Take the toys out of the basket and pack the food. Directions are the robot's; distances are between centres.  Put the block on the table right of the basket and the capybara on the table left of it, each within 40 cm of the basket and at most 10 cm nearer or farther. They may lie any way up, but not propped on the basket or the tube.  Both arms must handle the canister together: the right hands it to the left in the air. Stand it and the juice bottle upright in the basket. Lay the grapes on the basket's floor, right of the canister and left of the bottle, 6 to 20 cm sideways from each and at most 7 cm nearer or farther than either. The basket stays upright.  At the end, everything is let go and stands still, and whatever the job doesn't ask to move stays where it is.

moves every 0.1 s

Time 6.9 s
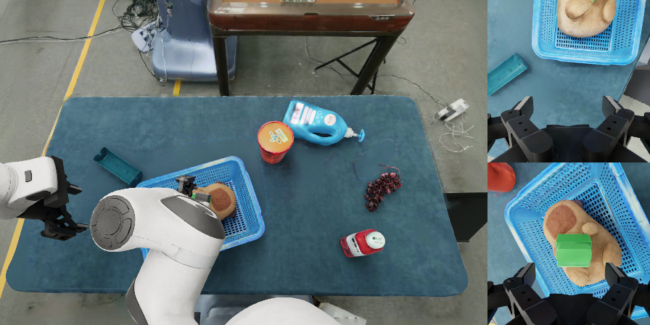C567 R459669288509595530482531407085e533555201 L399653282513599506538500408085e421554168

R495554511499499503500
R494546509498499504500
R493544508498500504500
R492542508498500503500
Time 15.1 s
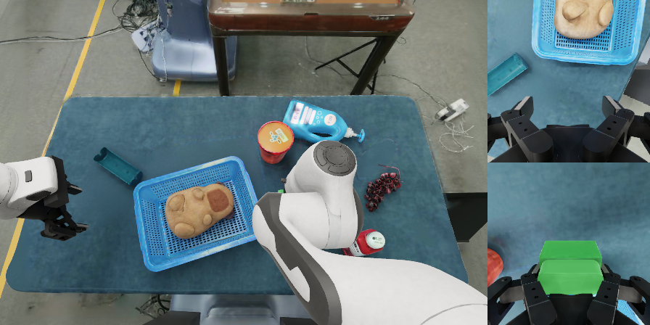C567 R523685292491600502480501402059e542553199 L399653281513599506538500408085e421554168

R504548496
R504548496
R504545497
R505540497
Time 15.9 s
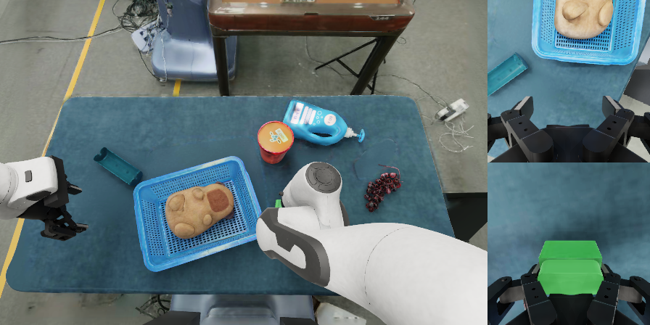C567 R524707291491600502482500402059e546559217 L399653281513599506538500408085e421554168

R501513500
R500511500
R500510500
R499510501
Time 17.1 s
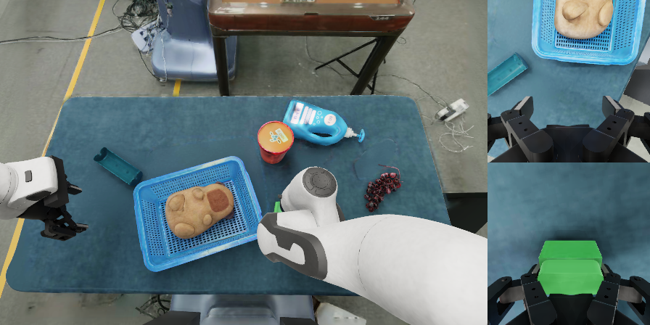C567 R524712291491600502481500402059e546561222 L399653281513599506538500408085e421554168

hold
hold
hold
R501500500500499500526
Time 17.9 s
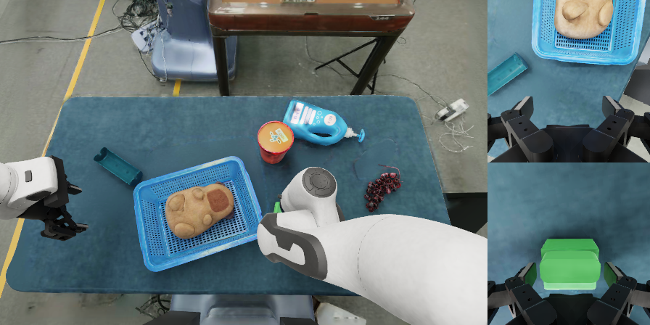C567 R524712291492600502481500402084e546561222 L399653281513599506538500408085e421554168

hold
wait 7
R500485500500499501500 L509508500
R500470500 L519516501
R500455499500498501500 L528525501
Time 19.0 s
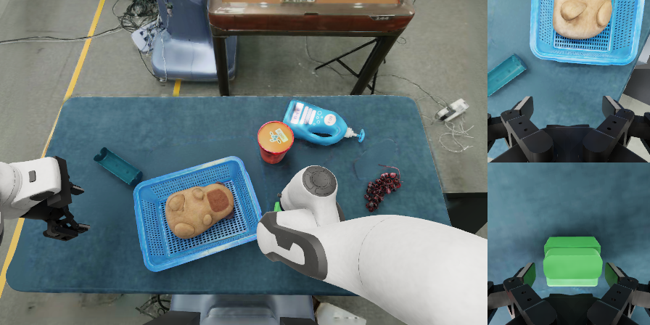C567 R523710292491600503481501402085e546560220 L401655281513599505537500407085e421553169

R501444497499496502500 L535530501
R503439495499493502500 L539533501
R503438493499492503500 L540532502502497498500
R498443493499489504500 L542533502502497498500
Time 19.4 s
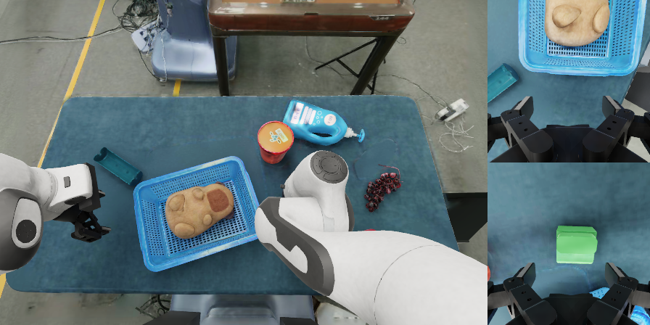C567 R523695294489599502486501401085e544555208 L410663281512599504535499406085e421553172

R492447494498486506500 L543534502502496498500
R489457495498486506500 L539530501502496498500
R478467499498484507500 L538530501502496498500
R467475503498482507500 L537530501502496498500
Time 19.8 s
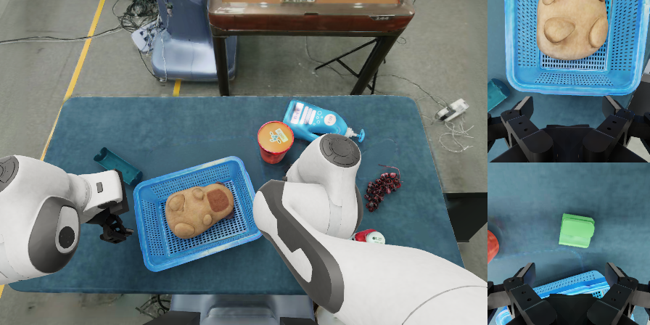C567 R519682295485599500501500400085e542553200 L421673281512599504534500406085e421552177

R467483503498484507500 L532525501502496498500
R460490505498485507500 L528523501501496498500
R456496508497485508500 L525520501501496498500
R451500510497484508500 L524518501502495498500
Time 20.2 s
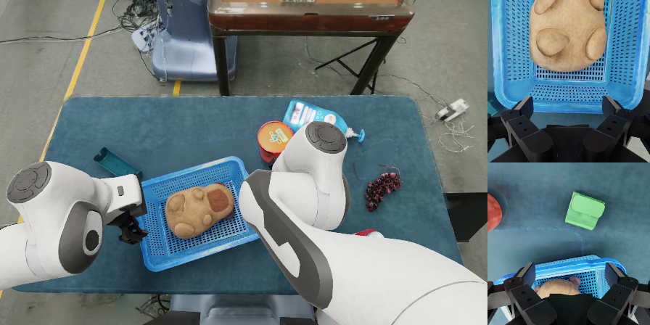C567 R510679297481598498514501401085e542554202 L426678282512599503534499406085e422551180

R449502512496484509500 L519514501502495499500
R452503512496486508500 L514510500502496499500
R458502511496487508500 L509506500502496498500
R464501509497489507500 L507503500502496498500
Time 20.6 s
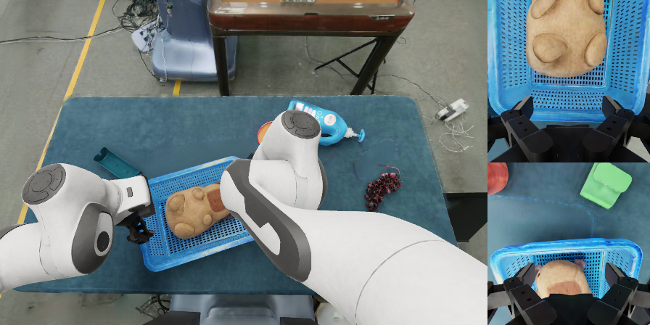C567 R497680301477597494526500403085e541556210 L429680282512599503534499406085e422551183

R475500506497492506500 L507502500502496498500
R479499504497493505500 L506502500502496498500
R481498502497493505500 L506502499502496499500
R482497501497493504500 L504502499
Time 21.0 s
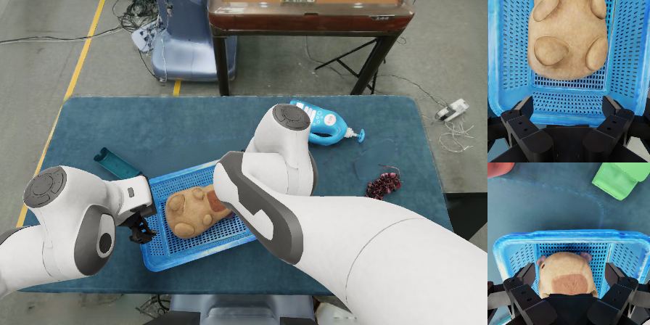C567 R493681304475596492531500405085e541558214 L430681282512599505537500407085e422551183

R482497500498494504500 L502501499
R483497500498494504500
R484497499498494504500
R485497499498494504500 L499498500
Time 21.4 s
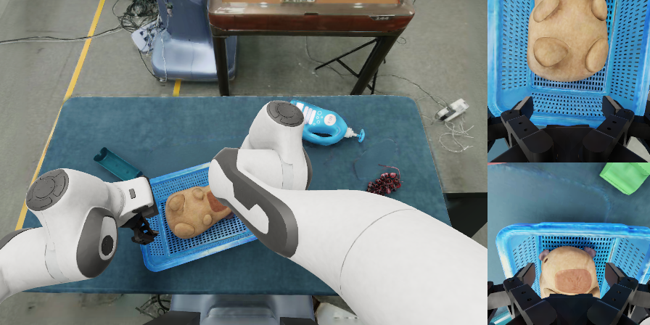C567 R489681305473596491534501406085e541558216 L430681282513599506538500408085e422551183

R487497499498495503500 L499498500
R489496498498496503500 L500498500
R492496497498497502500 L500498500
R494496496498497502500
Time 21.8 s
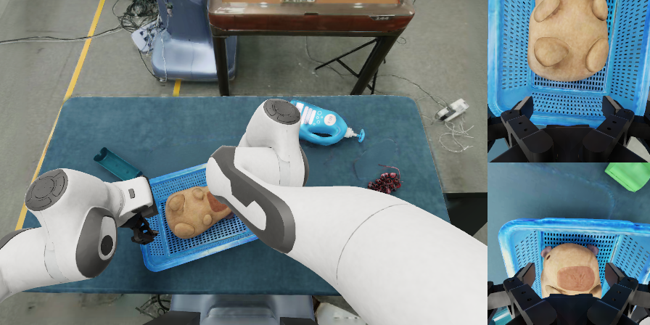C567 R487681306473596491536501407085e541559217 L430681282513599506539501408085e422551183

R495496495498497502500
R495496495497497502500
R495497496498498502500
R496497498
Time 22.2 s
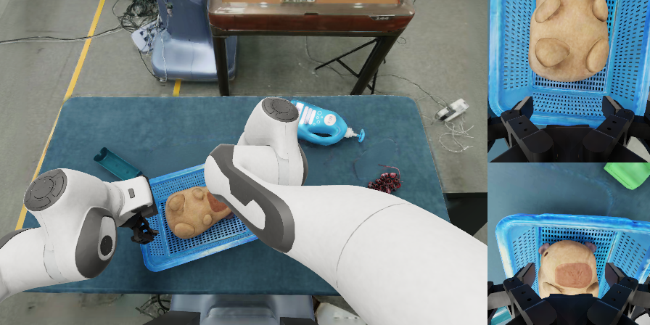C567 R486681305472595489538500407085e541559217 L430680282513599506539501408085e422551182

R498499499
hold
hold
hold
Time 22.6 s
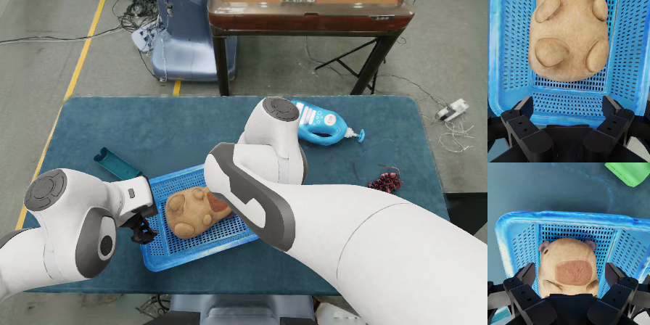C567 R486680305471595488538500407085e541559218 L430680282513599506539501408085e422551183

hold
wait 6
R497514497500502500500 L500514502499503500500
R494528494500504500500 L501528506499505500500
R491540492500506500500 L501540509499506500500
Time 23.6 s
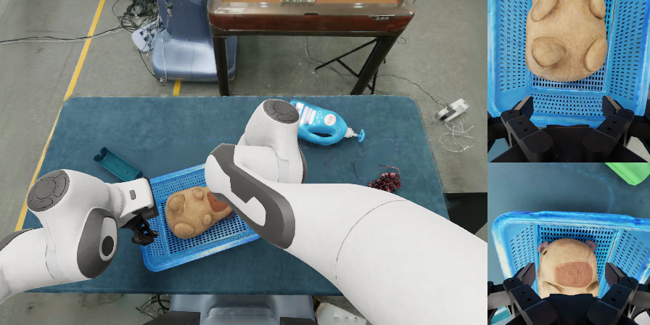C567 R485683304470595488537500407085e541560219 L431683281513599505536500407085e422551185

R493550493501505499500 L500551511500505500500
R495554495501504499500 L500558510500503500500
R497549498501503499500 L499556509
R498549500501503498500 L500557508
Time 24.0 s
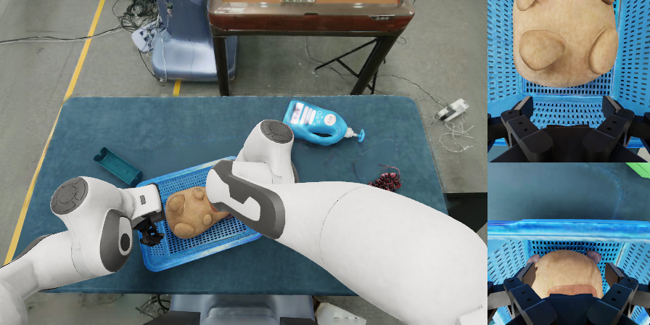C567 R484697302469594488534499406085e541564227 L431696282514599504534499406085e423552199

R498549501502502498500 L500557509
R498543501502501498500 L500549510
R498536501502500497500 L501542512
R498530502502499497500 L503535514
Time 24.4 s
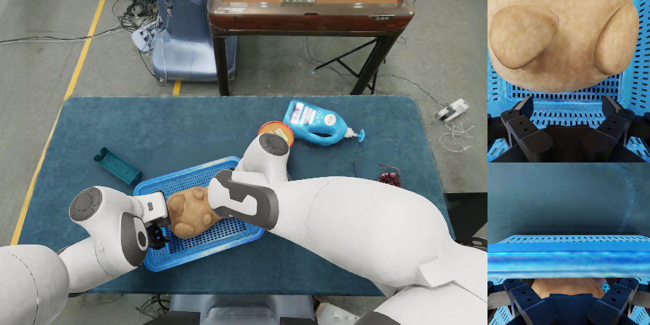C567 R483709301468594487533498405085e541570234 L431708281514599504534499406085e425555213

R499519504503499497500 L504524515
R499510506503500497500 L503516514
R500504507503500498500 L501510512
R501500507503500498500 L500506511
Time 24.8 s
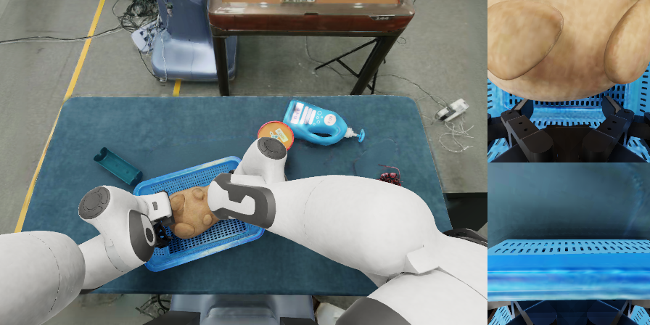C567 R482712301469594488533498406085e540571236 L432711282514599503533498406085e426556218

R499499506503500497500 L501504511
R498499504503500497500 L502503510
R495499502503500497500 L505503511
R493500500502500497500 L509503512
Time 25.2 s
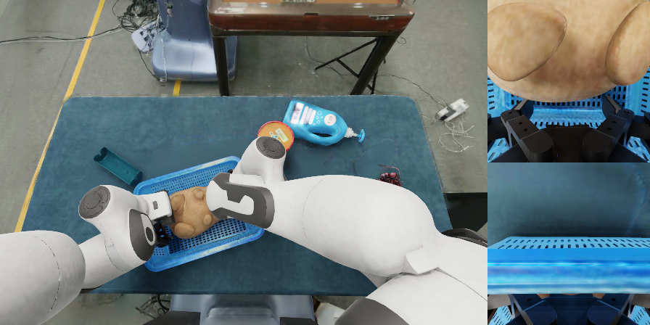C567 R481712301468594488533499406085e540571236 L432711283514599503533499406085e427556218

R490500499502500497500 L512504513
R488500499502500497500 L515504513
R489500499503500497500 L515504513
R490499499503500497500 L514504513
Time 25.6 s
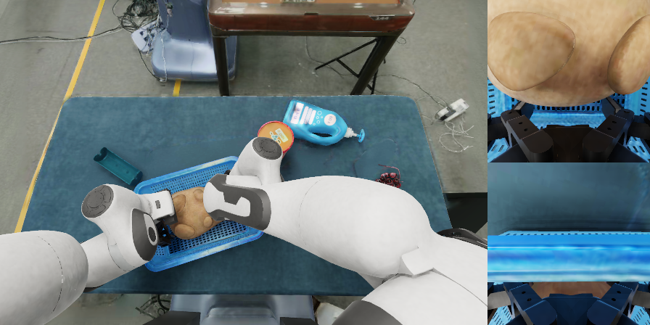C567 R479711301469594488533499406085e539571236 L434711283514599504533499406085e427556218

R492498499502500497500 L511502513
R493496499502500498500 L510500512
R494488500502500498500 L509493512
R495481500502500498500 L508485511
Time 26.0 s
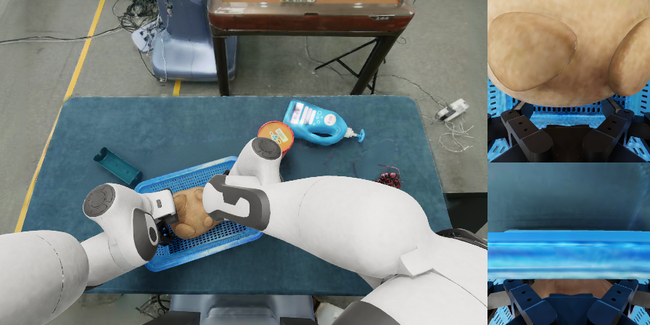C567 R479711301469594488533499406085e539571235 L435710284513599504533499406085e427556217

R495468500502500498500 L508473510
R495458498 L508462508
R495449496 L508452506
R495444495 L508446504
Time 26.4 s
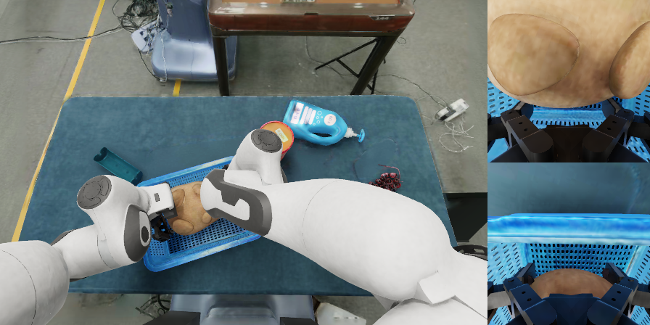C567 R479702302470595489534500406085e539567231 L435702286513599504533499406085e425554210

R495457493 L507458501
R494472492 L506472500
R493486491 L505486498
R493496490 L505495498
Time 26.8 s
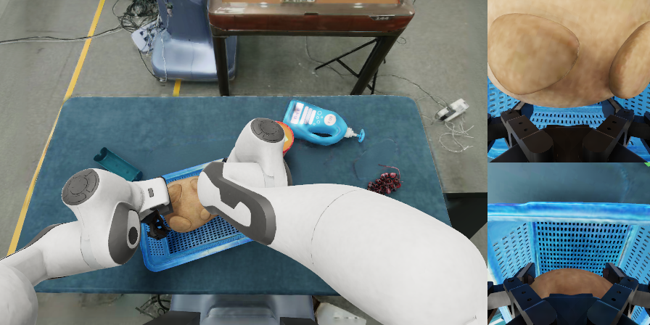C567 R480693303470595490535501406085e539563225 L435693286514599505534500406085e423552200

R493499490 L505498499
R493498491 L505498500
R494498493 L505498502
R494497494 L505497502
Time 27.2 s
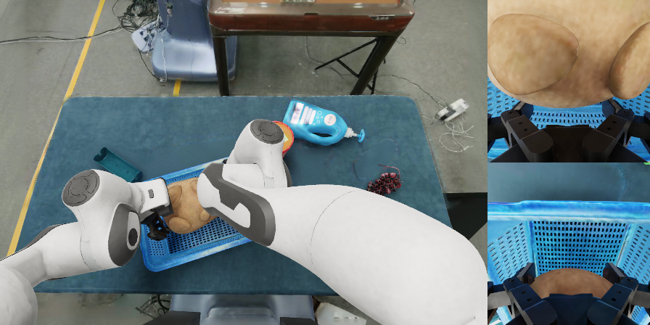C567 R480694302470595489534500406085e539563224 L435694285513599505534500406085e423552200

R494497495 L505497502
R494497495 L505497502
R489480494 L502480502
R484463493 L498464502
R471457492 L487457502
R460455493 L476456502
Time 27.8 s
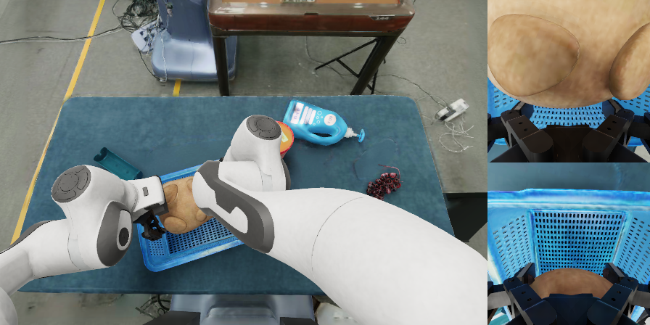C567 R477687301470595489534500406085e539561221 L432687285513599504533499406085e421551194

R462467493 L479467502
R456480492 L472479500
R453490492 L468489499
R448496492 L463495499501503500500
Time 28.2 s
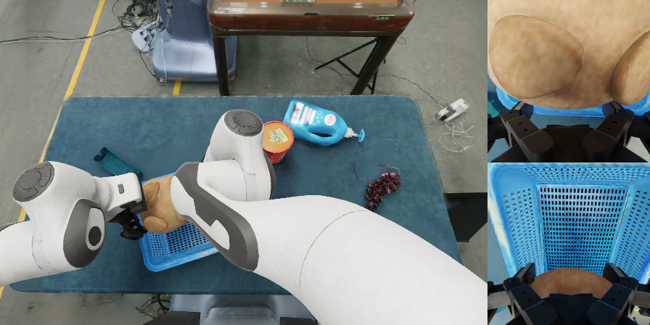C567 R466680299470595490533501406085e536560218 L422681284513599505535500407085e419551186

R443499493 L459497498501503500500
R441501495 L456497498501503500500
R440503497 L455497498
R440504498 L455496499501503500500
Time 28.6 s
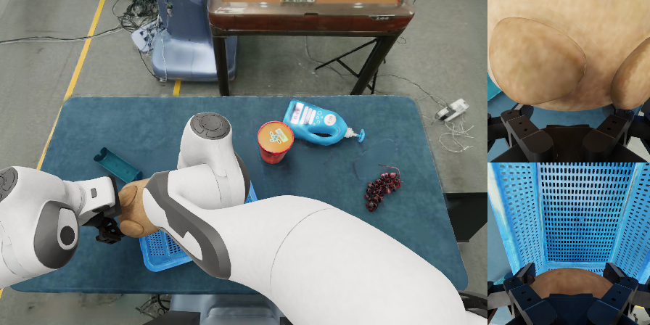C567 R452679296470595489533500406085e533562221 L408682282513599505536500407085e417551185

R440504499 L455495500500503500500
R440504500 L454495501500503500500
R440503501 L454495502500503500500
R439504501 L453497502500503500500
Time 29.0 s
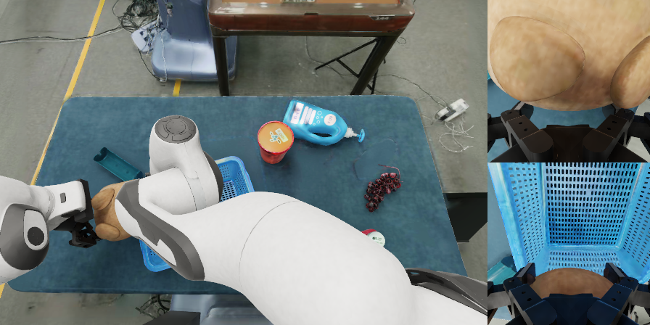C567 R438679295470595489533499406085e528566225 L394681280513599506536501407085e416551185

R439504501 L453499502499504500500
R439505501 L453501502499504500500
R439505501 L453502502498504500500
R439504502 L453502502498504500500
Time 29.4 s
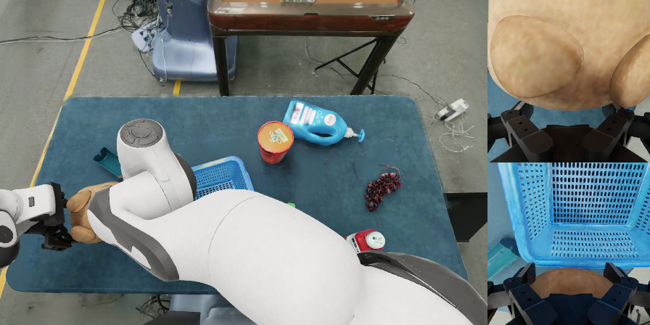C567 R423679293470595489533499406085e522570229 L379680279513599507536502407085e414551187

R439504502 L453502502498503500500
R439504502 L453503502498503500500
R438504502 L453503502498503500500
R438506502 L453506502498503499500
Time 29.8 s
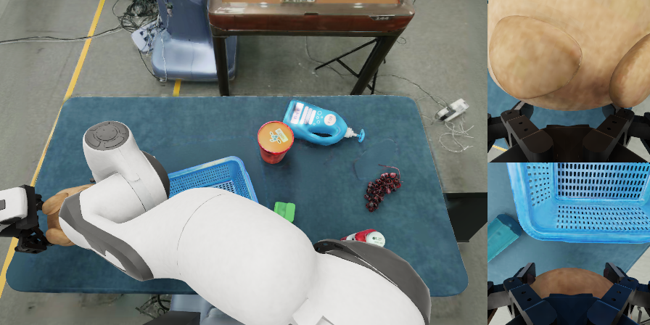C567 R408680291470595488534499406085e514576232 L364680277512599507536502407085e412552192

R438508502 L453508502498503499500
R445509503 L459509504498503498500
R450518504 L465520505498503498500
R455526505 L470530506499503498500
